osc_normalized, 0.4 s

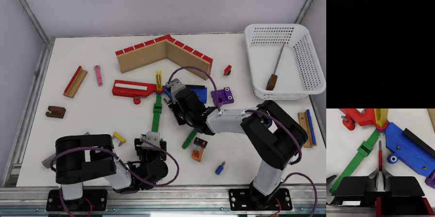R 320 -37 19, 63 41 -66, 54 -84 0, 10. L 210 49 20, 98 -11 -18, 11 99 1, 54. Camera -177 -14 929, 50 3 -87, 0 -100 -3

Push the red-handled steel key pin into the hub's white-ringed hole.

[0.000, 0.000, 0.000, 0.000, 0.000, 0.000, 1.00, -0.003, 0.004, -0.003, 0.000, 0.000, 0.000, -0.22]
